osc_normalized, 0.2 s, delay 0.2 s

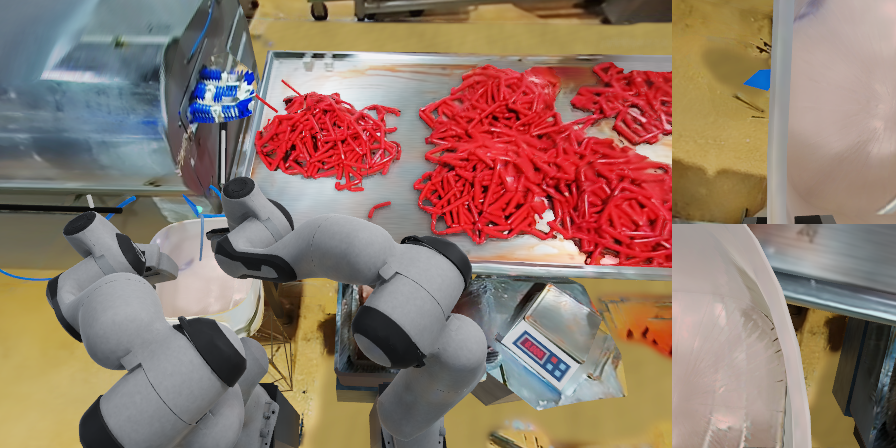R 358 193 280, -2 8 -100, 16 -98 -8, 4. L 254 458 279, -10 -10 -99, 17 -98 8, 4. Camera -149 -47 1242, 52 2 -85, 0 -100 -2

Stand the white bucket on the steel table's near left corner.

[0.001, 0.001, -0.004, 0.000, 0.000, 0.000, 1.00, -0.002, 0.001, -0.003, 0.000, 0.000, 0.000, 1.00]
